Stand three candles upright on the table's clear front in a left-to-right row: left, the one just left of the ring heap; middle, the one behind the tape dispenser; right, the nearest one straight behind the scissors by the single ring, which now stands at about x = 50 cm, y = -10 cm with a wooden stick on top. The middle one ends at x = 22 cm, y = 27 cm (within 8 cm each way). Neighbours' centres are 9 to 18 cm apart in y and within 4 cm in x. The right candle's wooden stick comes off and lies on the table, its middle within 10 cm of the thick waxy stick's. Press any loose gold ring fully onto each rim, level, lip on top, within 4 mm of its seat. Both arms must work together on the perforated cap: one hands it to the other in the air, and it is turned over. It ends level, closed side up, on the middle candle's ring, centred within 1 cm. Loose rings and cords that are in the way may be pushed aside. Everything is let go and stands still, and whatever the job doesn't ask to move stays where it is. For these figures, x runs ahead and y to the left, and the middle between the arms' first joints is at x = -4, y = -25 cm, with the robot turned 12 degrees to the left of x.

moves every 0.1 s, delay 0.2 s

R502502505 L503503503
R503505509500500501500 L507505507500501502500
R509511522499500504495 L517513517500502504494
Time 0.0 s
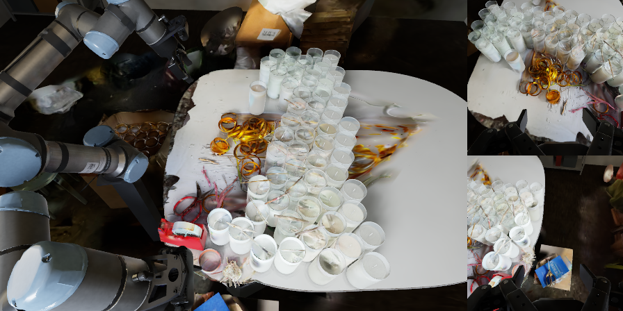C555 R488651272551586506510501401088 L468655443548588506513500401088

R513518534499500506495 L526521526500502506494
R520527552499500509489 L539530539500504509486
R525533566499499511489 L549538550500505511486
R529539578498499513485 L557544558500506514483
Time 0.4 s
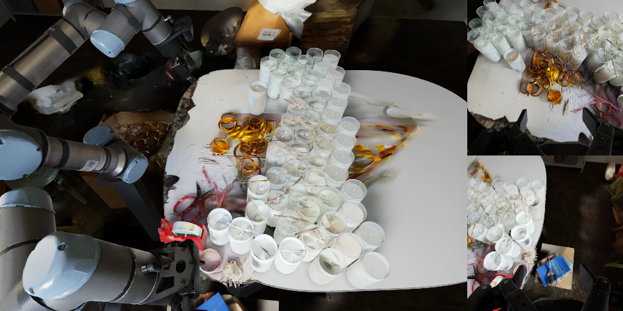C555 R489654277548587505510501401086 L472658446545589506511501401086

R532543586498499514487 L563549564500506515484
R533545590498499514484 L566552566500506516482
R534546592498500515487 L567553568500506516484
R534546593498500515484 L568554568500507516482
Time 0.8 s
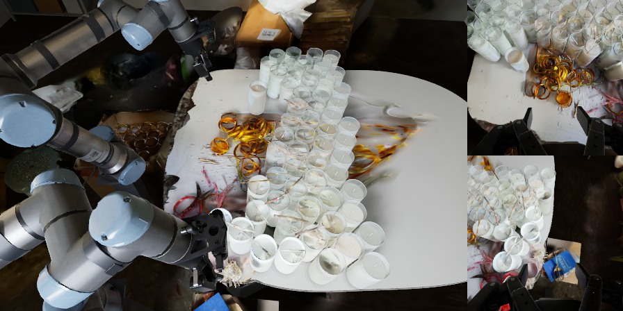C555 R496662294539592505511501401075 L484668459536593504507501400071

R534547594498500515487 L568554569500507516484
R534547594498499515485 L569555569500507516483
R534547594498499515487 L569555569500507516484
R535547594498499515484 L568555569499507516482
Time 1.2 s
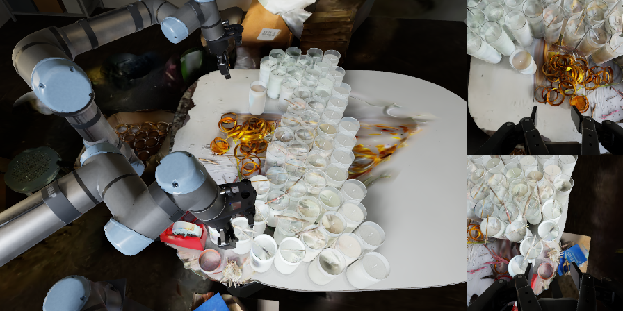C555 R504674316527596503511500401061 L500680476523597502501502400055

R535547594498499515488 L568555569499507516484
R535548593498499515484 L564555565499506515484
R534549593498499515487 L560556561500506513487
R532551586498500514487 L552554552500504510493
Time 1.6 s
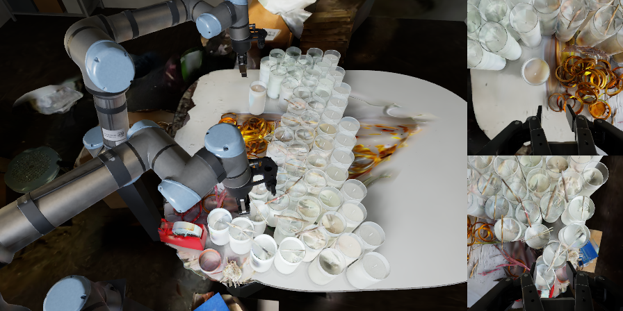C555 R513685338515599502512500401049 L517693492510600500495501400039

R530553580498500512490 L545553545500503506495
R526553567499500509493 L535544534500501504500
R522553557499500505500 L526535525
R517544542 L517523516
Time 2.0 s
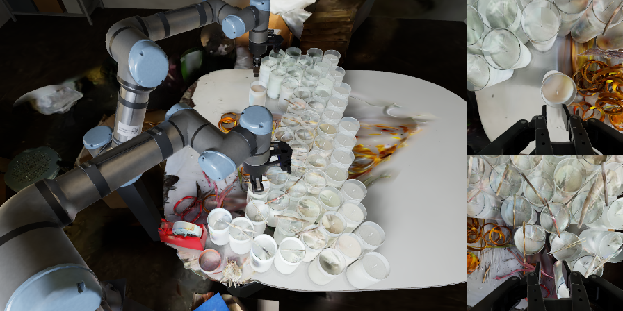C555 R521697359503600500512500401037 L530706505501600500491500400029

R513536531 L510514510
R508524520 L506508506
R505515512 L503504503
R503508507 L501502502
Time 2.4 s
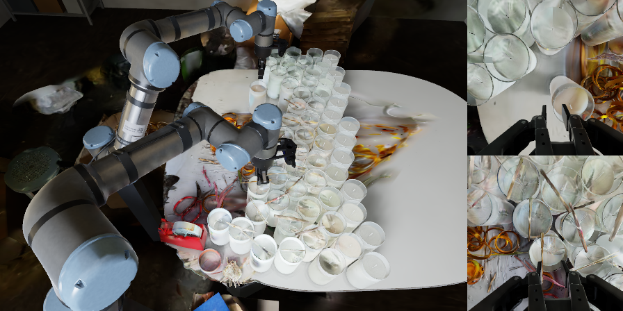C555 R525708370500600499512499401034 L535712510500600500491500400029

R502504504
R501501502
hold
hold
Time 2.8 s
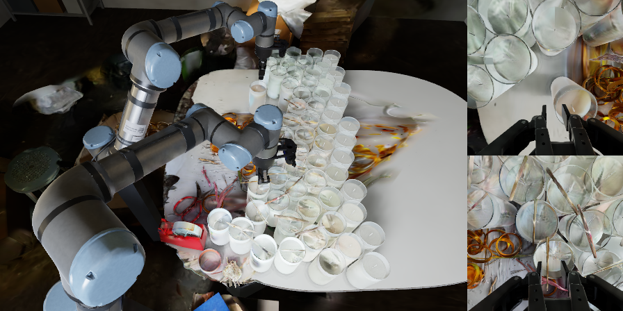C555 R526711373500600499512499401034 L535713511499600500491500400029

R499498499
R499499499
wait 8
R500505501500501500491 L497502498
R499510502500502500492 L493504497
R499515503500502500484 L493510497
R499520504500502500484 L494515497
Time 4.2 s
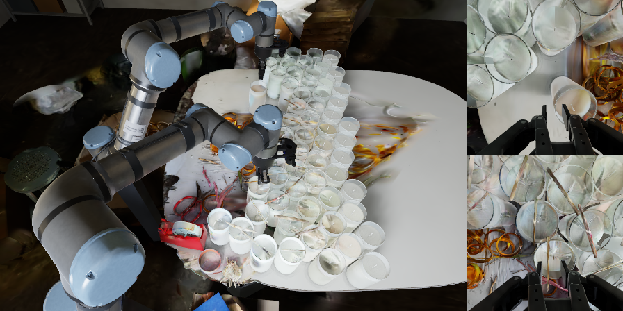C555 R526711373500600499512499401034 L535713511499600500491500400029

R499521504500502500489 L496519498
R499521503500501500493 L498521499
R500516502 L499520500
R500511501 L499519500
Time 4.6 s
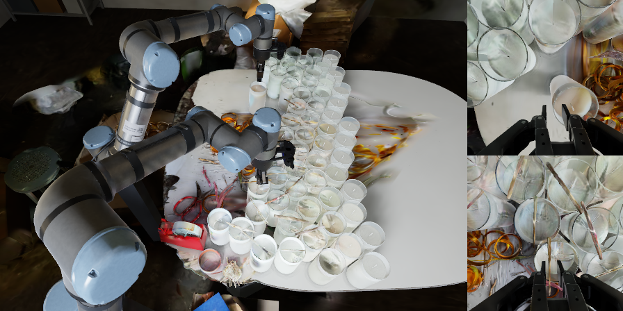C555 R525714373500600500510500401020 L533716510499600500491500400029

R500507501500500501482 L500516500
R500505501500500501482 L500512500
R500504501500500500482 L500509500500500500472
R501503501 L500507500500500500472
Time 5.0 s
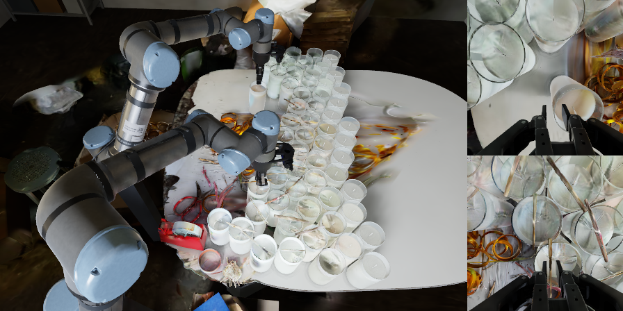C555 R525717373500600500510500401018 L533720510500600500491500400029

R501502500500500500491 L500505500500500500472
R501502500 L500504500
R501496500 L500503500499500500485
R501490500 L500503500499500500495
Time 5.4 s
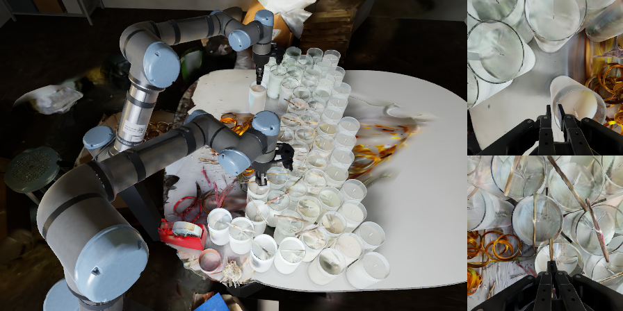C555 R525717374500600500510500401004 L533721510500600500491500400010

R497484505500502500497 L500497501499500500495
R493479509500503500497 L500492501500500500495
R480484523500508500497 L499479502
R469492535500511500497 L499466503
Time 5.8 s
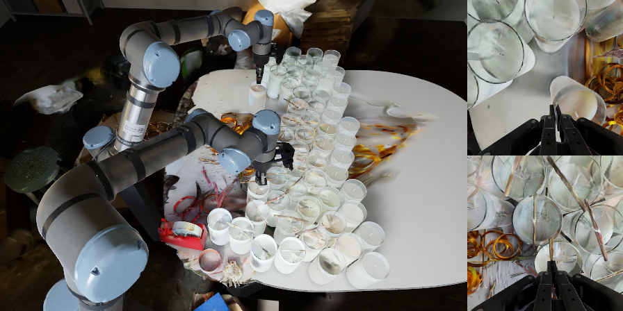C555 R525716374499600499510499400004 L533721510500600500491500400006

R455507550500517500497 L490459504
R444519562500521500497 L480456505
R440540565501521500497 L458466505
R440556565501521500497 L439476504
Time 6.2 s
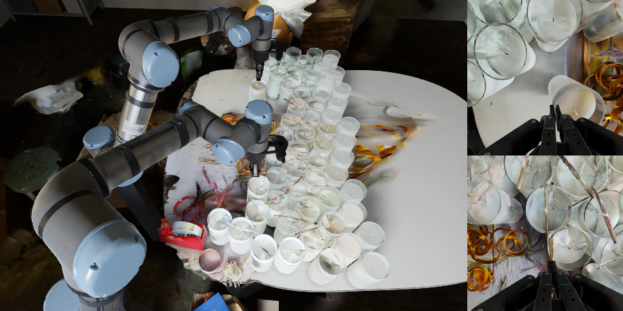C555 R518714381499600499501499400004 L532715510500600500491500400005

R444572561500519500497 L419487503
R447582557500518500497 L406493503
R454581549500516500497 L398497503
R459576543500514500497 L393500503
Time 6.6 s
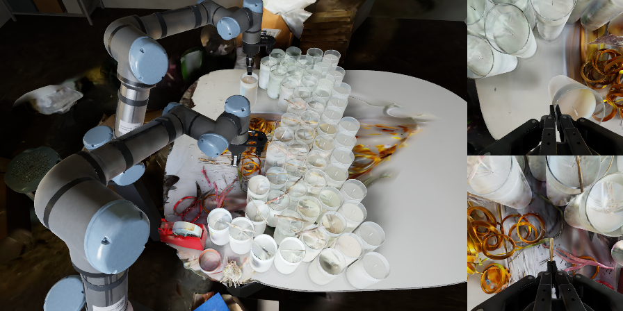C555 R504725397500600500484500401004 L519709511500600500491500400004

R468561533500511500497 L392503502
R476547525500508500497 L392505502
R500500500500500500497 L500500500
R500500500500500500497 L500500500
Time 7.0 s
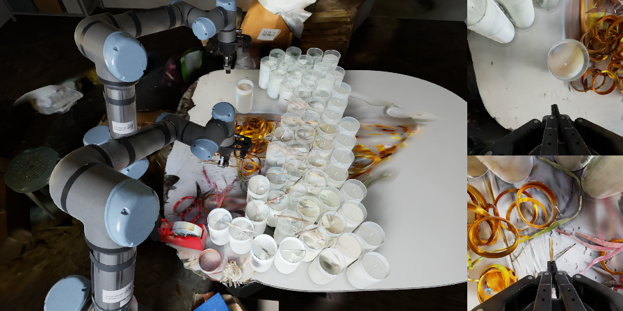C555 R494742407500600500472500404004 L494708512500600500491500400000

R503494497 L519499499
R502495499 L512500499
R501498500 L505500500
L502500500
